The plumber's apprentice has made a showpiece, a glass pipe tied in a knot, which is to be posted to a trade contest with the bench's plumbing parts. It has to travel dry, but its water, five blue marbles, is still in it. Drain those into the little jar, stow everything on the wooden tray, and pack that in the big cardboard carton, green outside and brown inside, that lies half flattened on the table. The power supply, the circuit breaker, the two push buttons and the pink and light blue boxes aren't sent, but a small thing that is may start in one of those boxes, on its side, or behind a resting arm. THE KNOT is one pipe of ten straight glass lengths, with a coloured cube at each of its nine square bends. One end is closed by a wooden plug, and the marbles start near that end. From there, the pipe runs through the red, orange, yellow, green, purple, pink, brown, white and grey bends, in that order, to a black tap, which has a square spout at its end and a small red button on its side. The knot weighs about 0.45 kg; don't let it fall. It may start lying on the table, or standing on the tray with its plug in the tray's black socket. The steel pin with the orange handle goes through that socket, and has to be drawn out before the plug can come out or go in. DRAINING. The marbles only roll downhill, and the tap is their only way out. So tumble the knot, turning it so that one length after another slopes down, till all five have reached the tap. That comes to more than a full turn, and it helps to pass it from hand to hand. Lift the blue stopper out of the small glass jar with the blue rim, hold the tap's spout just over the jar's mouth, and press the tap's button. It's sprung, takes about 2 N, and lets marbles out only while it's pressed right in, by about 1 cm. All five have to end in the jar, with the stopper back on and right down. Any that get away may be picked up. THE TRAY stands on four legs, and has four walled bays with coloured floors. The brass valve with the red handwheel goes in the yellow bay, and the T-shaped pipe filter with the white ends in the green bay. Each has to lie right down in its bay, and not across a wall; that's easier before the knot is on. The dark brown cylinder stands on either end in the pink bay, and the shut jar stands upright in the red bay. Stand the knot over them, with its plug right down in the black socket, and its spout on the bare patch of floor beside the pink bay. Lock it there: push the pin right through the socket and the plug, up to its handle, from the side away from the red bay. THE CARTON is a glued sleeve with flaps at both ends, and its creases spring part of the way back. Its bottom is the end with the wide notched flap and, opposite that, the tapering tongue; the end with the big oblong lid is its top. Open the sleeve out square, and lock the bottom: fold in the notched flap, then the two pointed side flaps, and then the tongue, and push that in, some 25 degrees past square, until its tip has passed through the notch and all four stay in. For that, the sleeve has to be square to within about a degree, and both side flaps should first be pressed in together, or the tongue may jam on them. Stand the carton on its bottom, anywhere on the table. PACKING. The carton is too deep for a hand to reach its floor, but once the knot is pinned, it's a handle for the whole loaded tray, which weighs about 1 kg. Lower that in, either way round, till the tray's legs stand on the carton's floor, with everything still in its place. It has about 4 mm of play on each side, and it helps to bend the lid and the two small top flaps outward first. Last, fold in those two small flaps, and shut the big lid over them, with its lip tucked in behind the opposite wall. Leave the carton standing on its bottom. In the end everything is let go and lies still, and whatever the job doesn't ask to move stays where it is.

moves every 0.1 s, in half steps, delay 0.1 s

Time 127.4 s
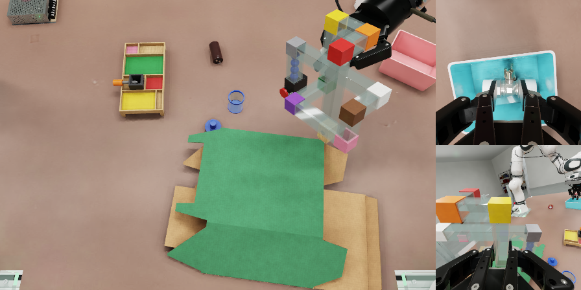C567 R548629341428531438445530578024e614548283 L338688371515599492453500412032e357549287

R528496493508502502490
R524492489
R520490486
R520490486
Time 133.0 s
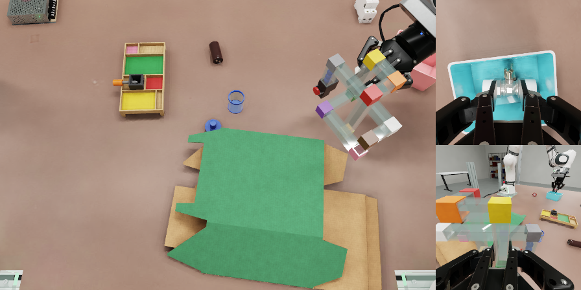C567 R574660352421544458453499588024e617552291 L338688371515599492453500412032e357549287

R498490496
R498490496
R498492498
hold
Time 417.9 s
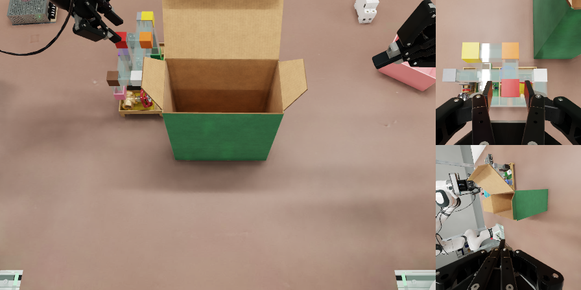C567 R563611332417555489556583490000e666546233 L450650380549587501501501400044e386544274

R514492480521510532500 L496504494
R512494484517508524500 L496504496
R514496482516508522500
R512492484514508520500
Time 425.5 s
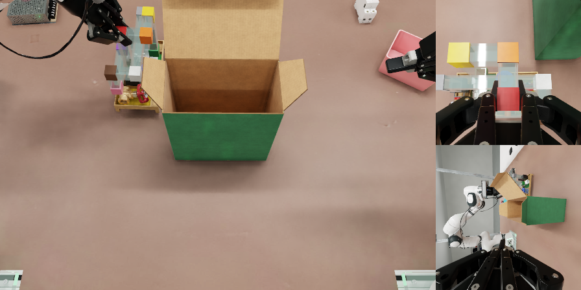C567 R566610329407537501537593499000e676554224 L453656380548588499499500400026e390546277

L494426488
L496426490500496496490
L500434492502496494490
L502448494504498494490
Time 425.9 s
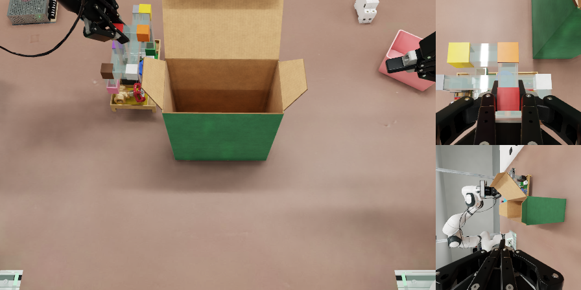C567 R566610329407538501538593499000e676554224 L452651380548588499500498400026e388545275

L504466494504498496490
L504486492
L502502494
L500510498
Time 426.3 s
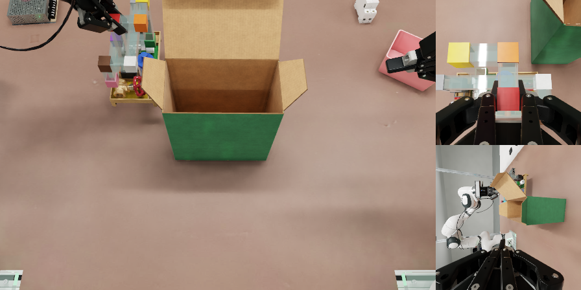C567 R566610329407538501538593499000e676554224 L453646378550587500501500400026e386543272

L498510506
L500506510
L500502512
L502500510
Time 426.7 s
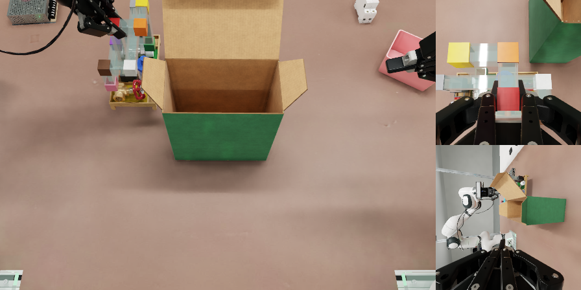C567 R566610329407538501538593499000e676554224 L452647378549587500501500400026e386543272

L502500508
L504500506
L504500504
L504500504
L496458502
L488414500
L484382496
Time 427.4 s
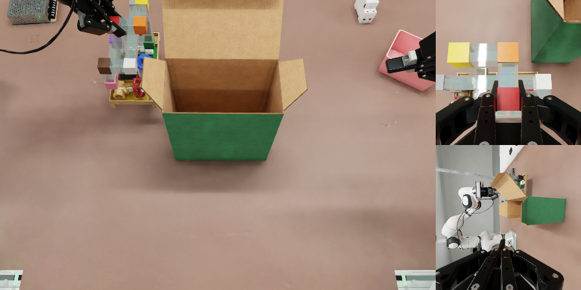C567 R566610329407538501538593499000e676554224 L452645379548588501501501400026e385543271

L480362486
L480358478
L483364474
L485372472
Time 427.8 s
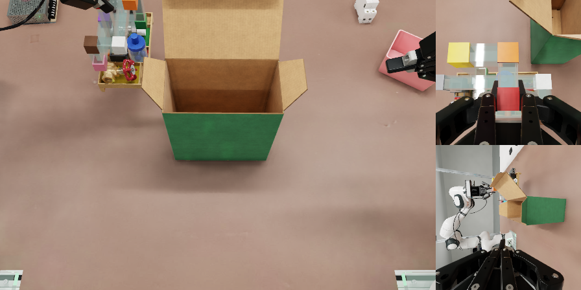C567 R566610329407538501538593499000e676554224 L450626379549587502501502400026e380540267

L487376476
L486378478
L486378482
L488378482
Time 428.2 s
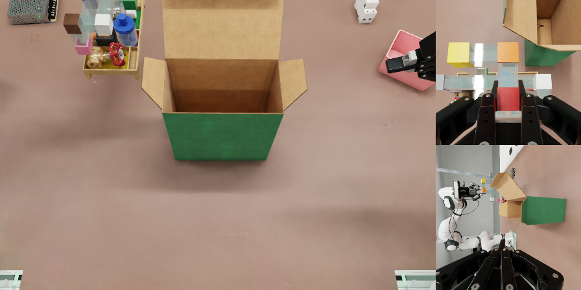C567 R566610329407538501538593499000e676554224 L448608376549587502501501400026e374538262

L490378480498498500490
L495380474498492500490
L499382468498488500490
L507388458498480500490
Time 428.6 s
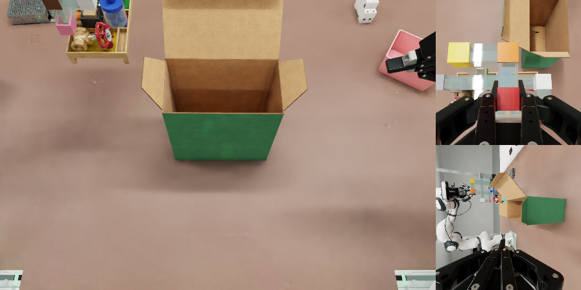C567 R566610329407538501538593499000e676554224 L446591374550587503504501400026e371537258

L515394446498476500490
L527412443498470500490
L533428439498468500490
L541454443498464500490
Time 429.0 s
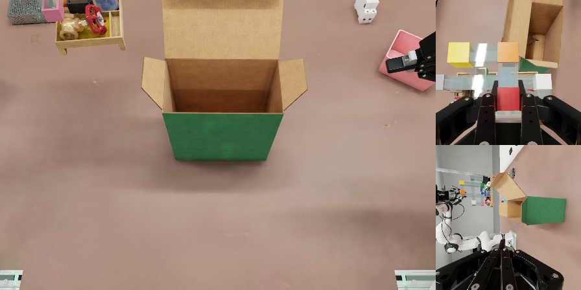C567 R566610329407538501538593499000e676554224 L447577367548587509518500402026e366537252

L545476449500460500490
L547494453502456498490
L547504455502456498490
L545506455502456498490
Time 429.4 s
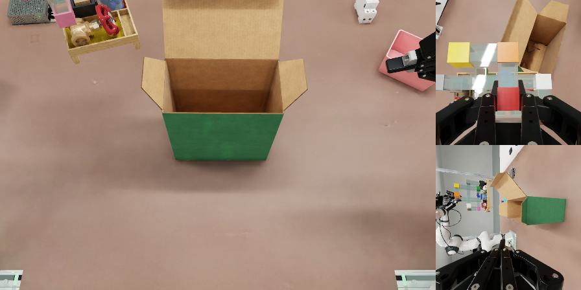C567 R566610329407538501538593499000e676554224 L454573361545587518538499408026e364536246

L541504455504456500490
L537502459504454500490
L535500461504454500490
L537498465504454500490
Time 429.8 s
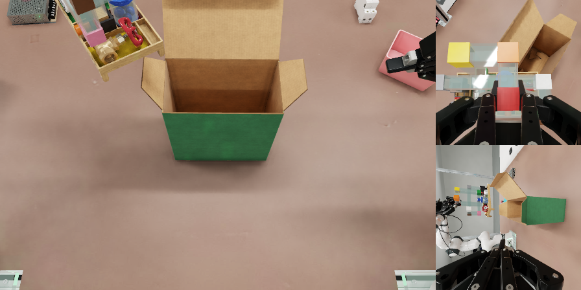C567 R566610329407538501538593499000e676554224 L461574354540588527558499418026e363536241

L537500469506454500490
L543500477506454500490
L546502485506454500490
L550502491506454500490
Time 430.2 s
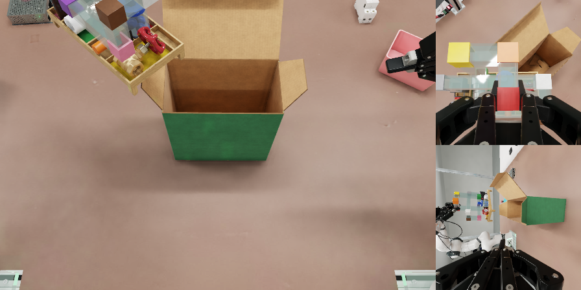C567 R566610329407538501538593499000e676554224 L468573347532588536575499434026e364537237

L554502499504454500490
L560502507504454500490
L568500515504456502490
L572500520502456502490
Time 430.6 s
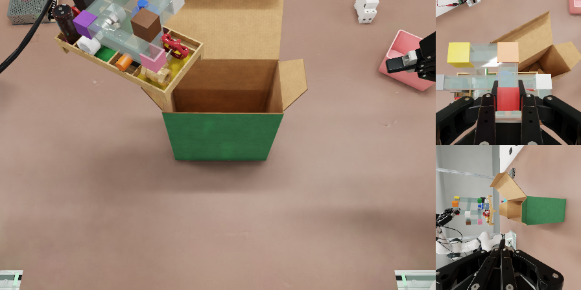C567 R566610329407538501538593499000e676554224 L475574342524587544589499454026e368537237

L574498522500456504490
L578498524500456504490
L580498524500458504490
L591500528500462502490
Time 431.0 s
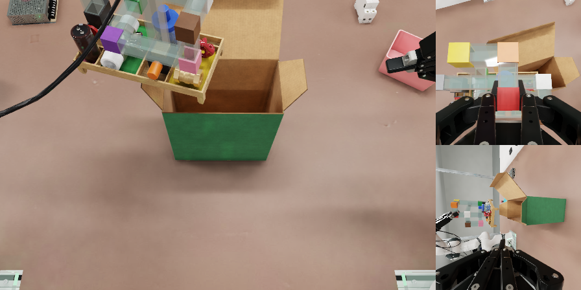C567 R566610329407538501538593499000e676554224 L484574340513586549597500475026e376537243

L599502530500466502490
L605504534498470502490
L605508534498476502490
L591508534498484502490
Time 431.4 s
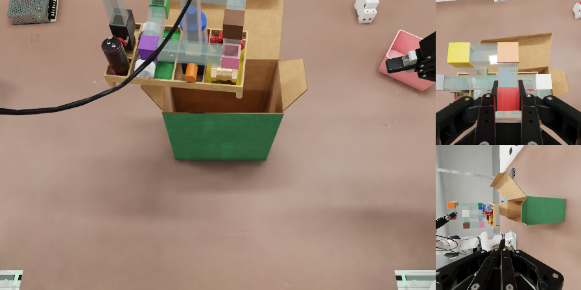C567 R566610329407538501538593499000e676554224 L497575340505586551600500491026e387539253

L579514534498488502490
L563516533498490504490
L549516531498490504490
L533512527500494504490
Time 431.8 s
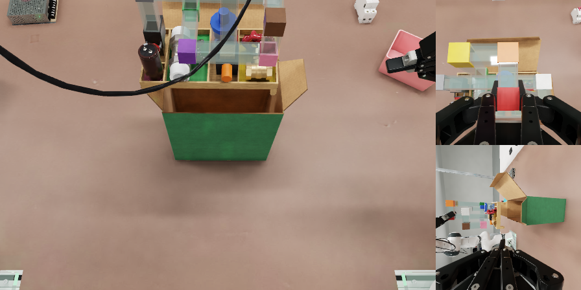C567 R566610329407538501538593499000e676554224 L507577342503587550600499497026e397543262

L523516525
L516518522
L510520522500498506490
L510522522502498506490
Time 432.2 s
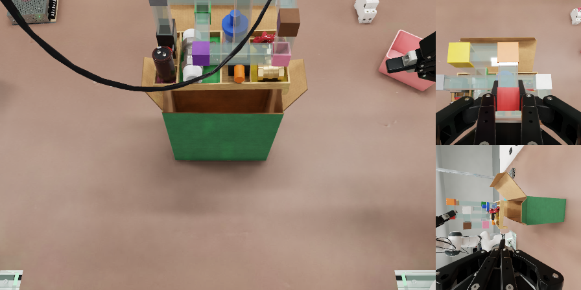C567 R566610329407538501538593499000e676554224 L510578343503587549600498498026e400546264

L510524522
L510526522
L510524522
L508520522
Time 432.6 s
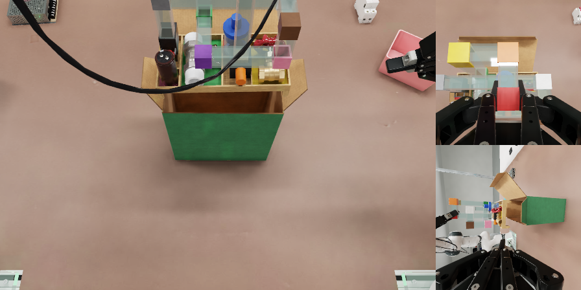C567 R566610329407538501538593499000e676554224 L511581343502587549600499499026e401546265

L506514522
L506510520
L504508520
L504506520
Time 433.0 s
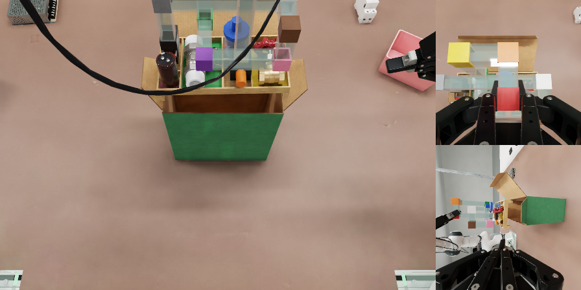C567 R566610329407538501538593499000e676554224 L511582343501587549600499499026e402547266

L506508518
L506506514
L506504508
hold
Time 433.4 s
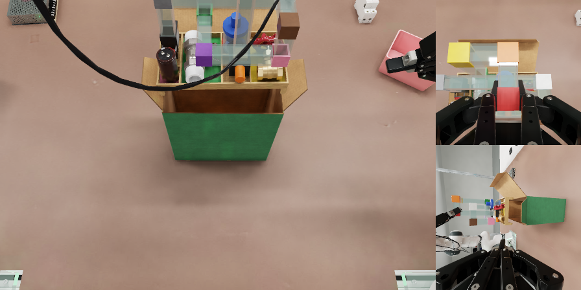C567 R566610329407538501538593499000e676554224 L512583346500586550600500499026e403547267

L500496498
L496494496
L494494496
L492498498
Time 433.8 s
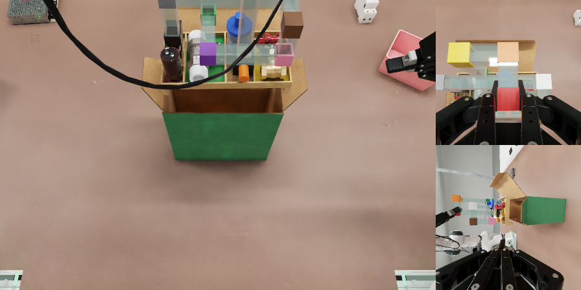C567 R566610329407538501538593499000e676554224 L513583346501586550600500499026e403548267

L492500498
L492500498
L492500498
L494500498
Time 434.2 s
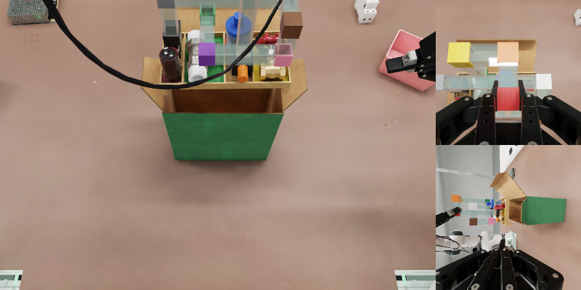C567 R566610329407538501538593499000e676554224 L512583346500587550600500499026e403548267

L496498498
L496498498
L496498498
L496504498
L496508498
L496516498502500502490
L496524496504500502490
L496530496
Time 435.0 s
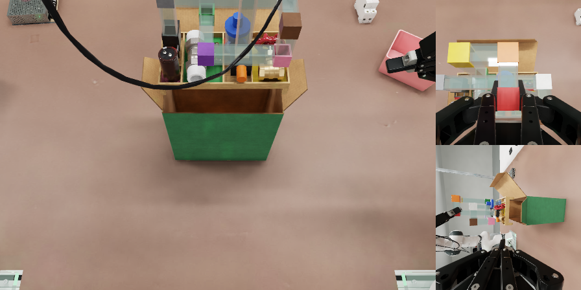C567 R566610329407538501538593499000e676554224 L512583346500587550600501498026e403548267

L498534496506500502490
L500534498506500500490
L500532498506498498490
L498526498506498496490
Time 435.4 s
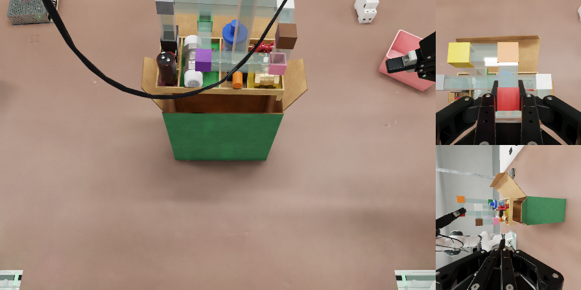C567 R566610329407538501538593499000e676554224 L512588345498586551600504497026e403548267

L496522498506496496490
L496520500506496496490
L496518500504494496490
L496518500504494494490
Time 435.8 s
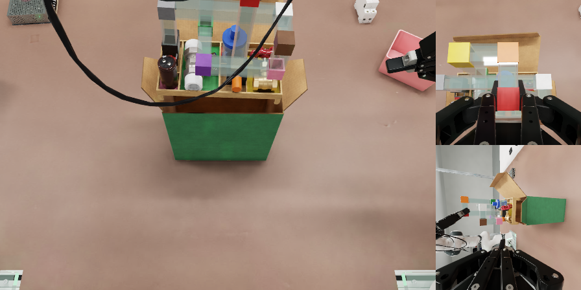C567 R566610329407538501538593499000e676554224 L512591345498586552600504496026e403547266

L498518500504496494490
L498514498504496494490
L496510498504496494490
L496506498504494496490
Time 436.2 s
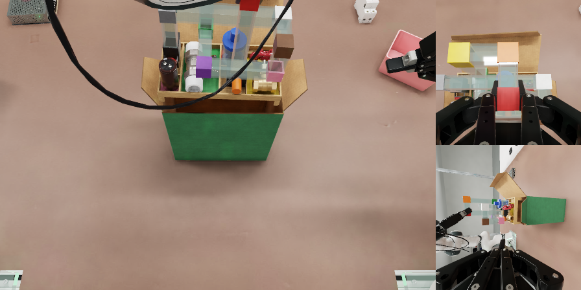C567 R566610329407538501538593499000e676554224 L512592345498586552600504496026e402547266

L496504498504494496490
L496502498502494496490
L498504498502494496490
L498504498502496496490
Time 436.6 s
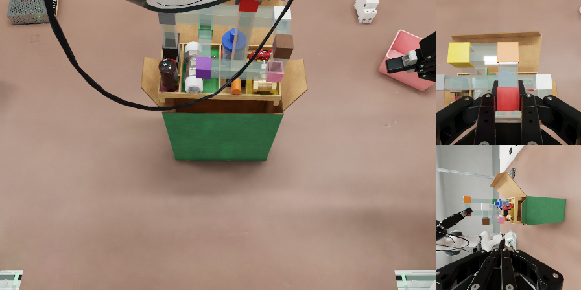C567 R566610329407538501538593499000e676554224 L512592345498585552600504497026e402547266

hold
hold
hold
hold
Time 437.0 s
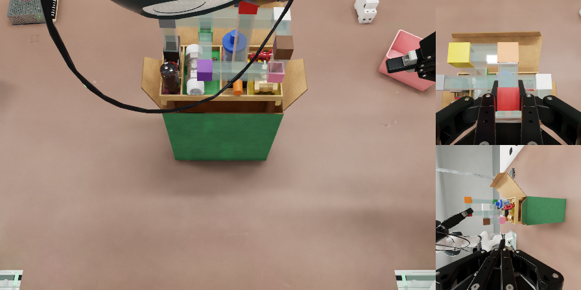C567 R566610329407538501538593499000e676554224 L512593345499585553600502499026e401546265

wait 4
L504504500
L504508500
L506514500
L508520500
L506528500
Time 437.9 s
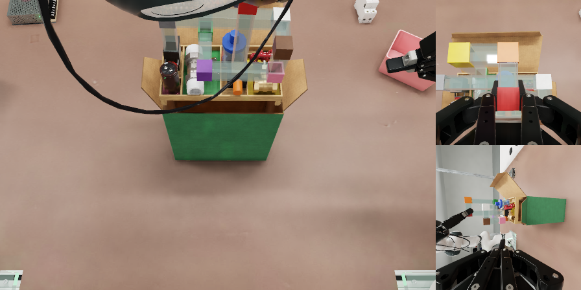C567 R566610329407538501538593499000e676554224 L512594345499585553600502498026e401546265

L506532502
L506538500
L504542500
L504550498
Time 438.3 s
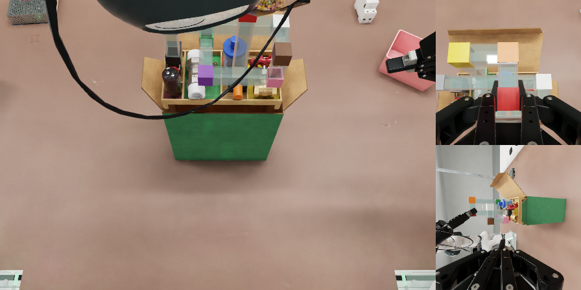C567 R566610329407538501538593499000e676554224 L512598345499585553600502498026e401546265

L504554498
L502564496
L502570496
L502578498
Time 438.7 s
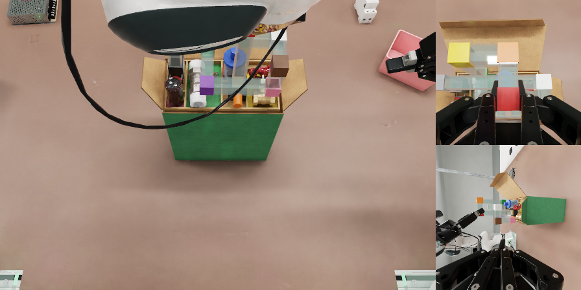C567 R566610329407538501538593499000e676554224 L513607345499585553600502498026e401546265

L500586498
L502592498
L502596500
L504598500
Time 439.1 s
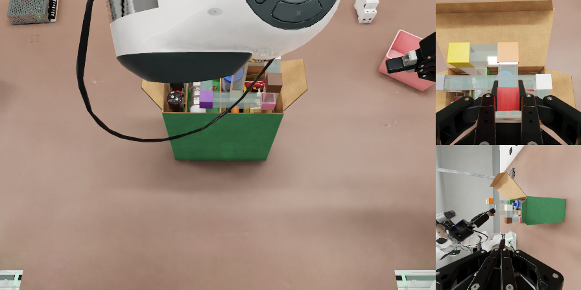C567 R566610329407538501538593499000e676554224 L512619345499585553600502498026e401547266

L506600500
L508600500
L508598500
L508596500
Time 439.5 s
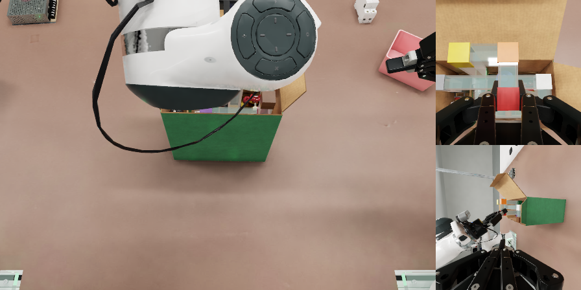C567 R566610329407538501538593499000e676554224 L512634345499585553600502498026e403548268

L508592500
L508566500
L506558498
L506548500
